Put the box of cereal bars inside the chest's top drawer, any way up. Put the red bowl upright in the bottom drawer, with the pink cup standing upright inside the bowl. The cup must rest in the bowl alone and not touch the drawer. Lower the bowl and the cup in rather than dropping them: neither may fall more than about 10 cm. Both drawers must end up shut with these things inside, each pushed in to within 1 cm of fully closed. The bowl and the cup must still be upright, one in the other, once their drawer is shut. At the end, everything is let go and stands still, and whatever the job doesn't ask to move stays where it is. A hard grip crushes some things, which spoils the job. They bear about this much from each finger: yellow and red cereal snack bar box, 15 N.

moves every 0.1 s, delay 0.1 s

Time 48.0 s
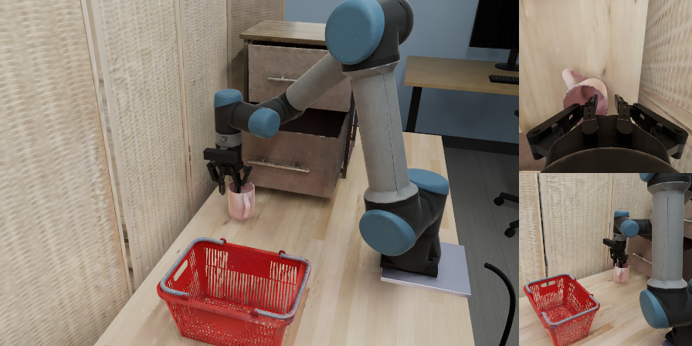C528 R479674544500600500405500530036

R500500499500500500464
R500500499500500500464
R499500500500500500478
R500500500500500500492
R500500500500500500494
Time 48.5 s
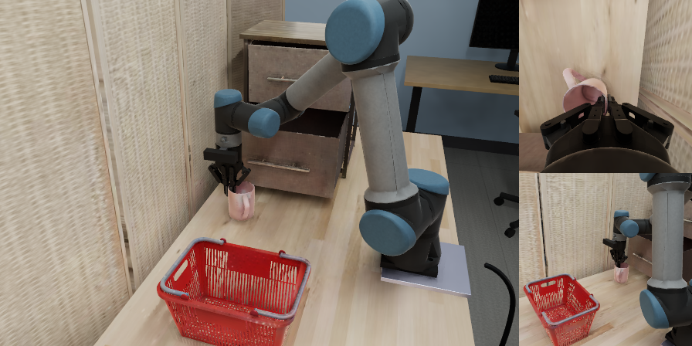C528 R479674544500600500405500530006

R501493500500500500494
R502486500500500500494
R503468502
R504456504
R503457505
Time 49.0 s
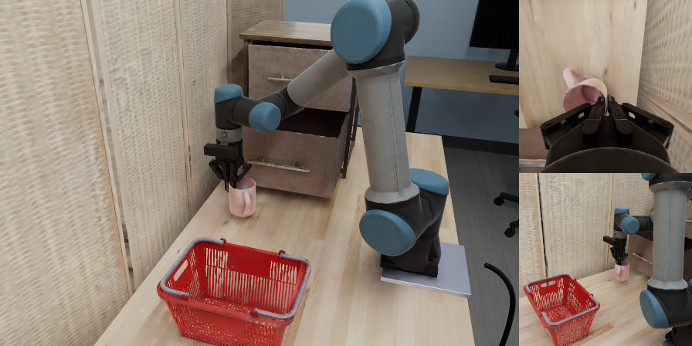C528 R480668543500600499405501530006

R502469504
R501484503
R500491503
R500496502
R500496502
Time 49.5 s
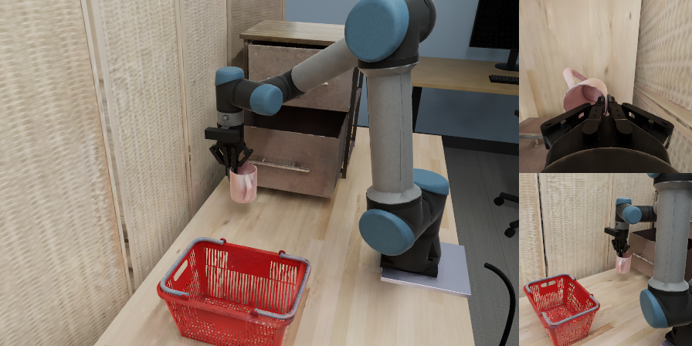C528 R481659544500600499405500530006

R500497502
R500497502
R500498502
R500498501
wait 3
R499493500
R499487500
R500469500
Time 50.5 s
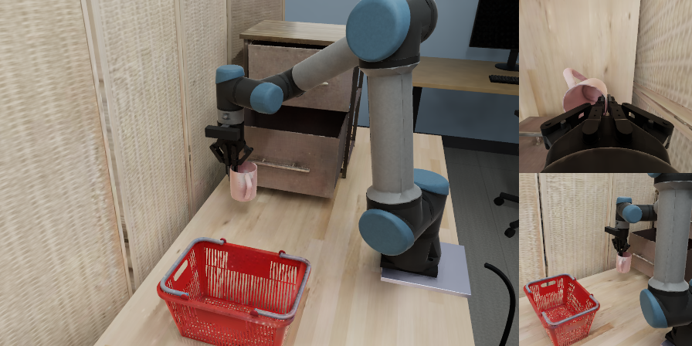C528 R481658544500600500405500530006

R500457500
R503439499501498500495
R506432498500496500495
R514428496500492500495
R518430495500490500495
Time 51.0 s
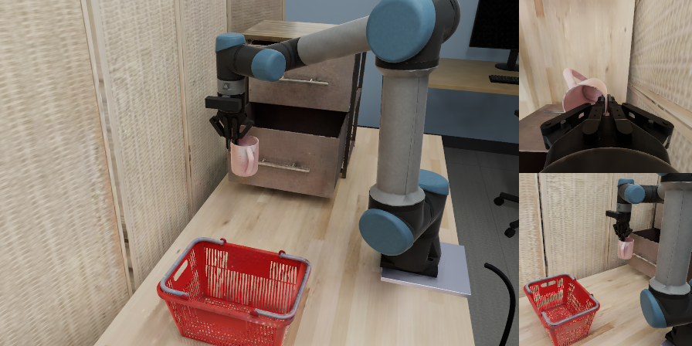C528 R482633544500600500404500527006

R524438504501490500495
R527445514500491500495
R532460534500494500495
R534469547500495500495
R535480560
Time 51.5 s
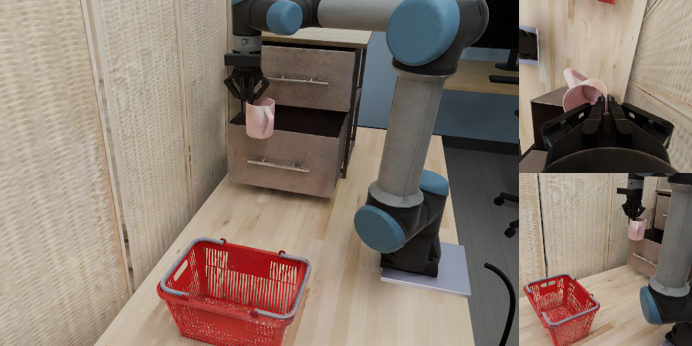C528 R493610548500600500401500514006

R534485563
R533490564
R532492562
R526505551
R520518541
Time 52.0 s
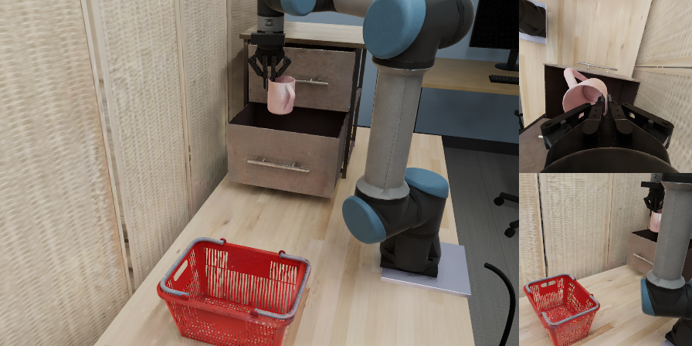C528 R510602577500600501401500512006

R512542527
R508557519
R504572512
R503575510
R503570508
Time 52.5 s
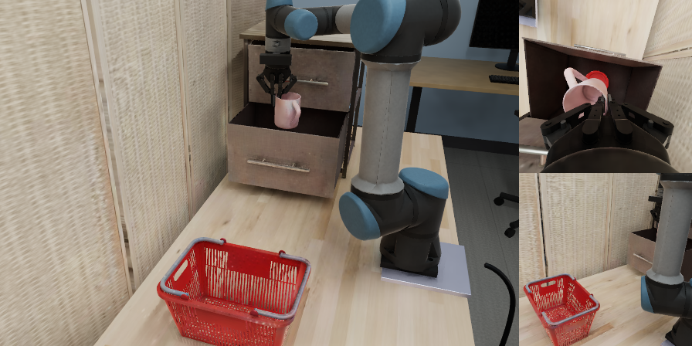C528 R515622588500600501401500512005

R503562507
R502544505
R501532503
R501516500
R501510499
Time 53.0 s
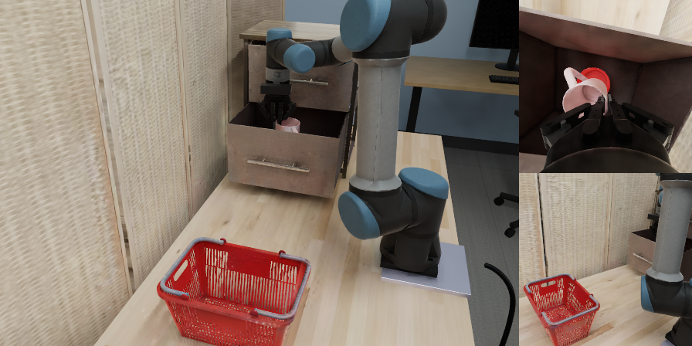C528 R516642591500600501401500512005

R501505498
R501505498
R501505499
R501503499
hold
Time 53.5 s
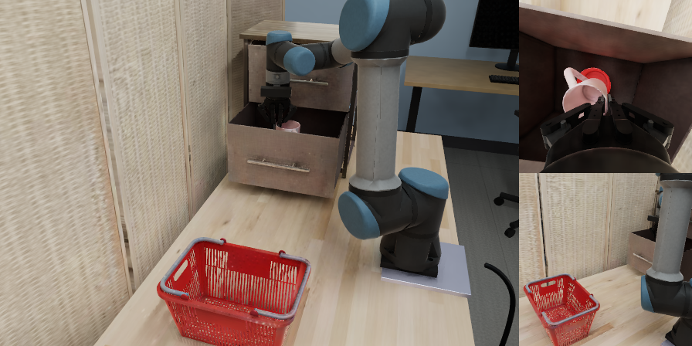C528 R516644591500600500401500512005

hold
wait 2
R500506500
R500512501
R500527501
R500538500
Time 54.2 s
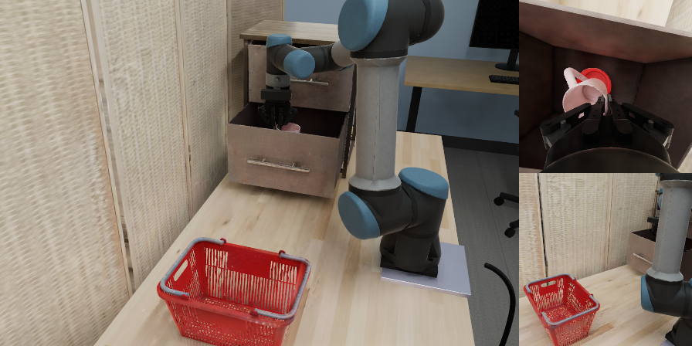C528 R516647591500600500401500512005

R500538499
R500529500
R500519500
R500516500
R500510499
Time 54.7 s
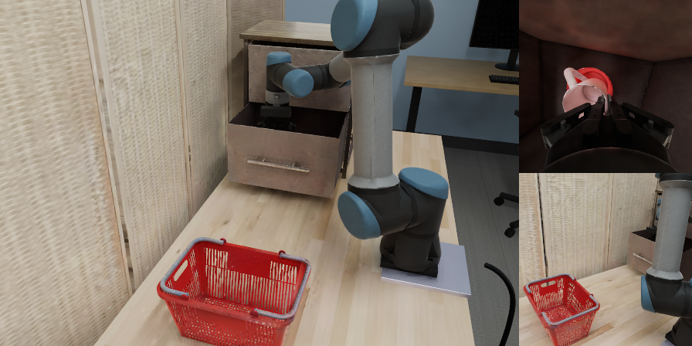C528 R516660591500600500401500512005

R500505500
R500501499500500500519
R500501500500500500519
R500501500500500500519
R500500500500500500510
